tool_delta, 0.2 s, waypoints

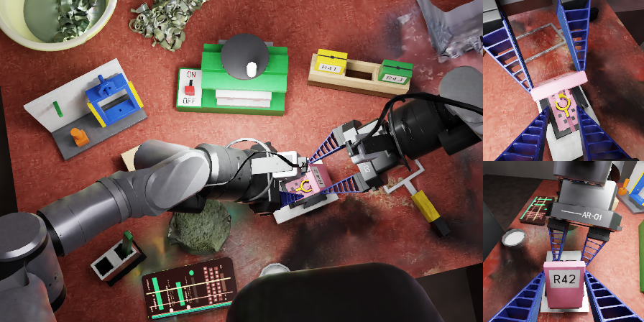R 133 1032 216, -81 48 -33, -38 0 93, 54. L 104 1074 210, 78 63 3, 3 0 -100, 40. Camera 1120, 0 97 23, 100 0 0

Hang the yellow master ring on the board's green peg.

R500500500500500500459 L498500511500500499501
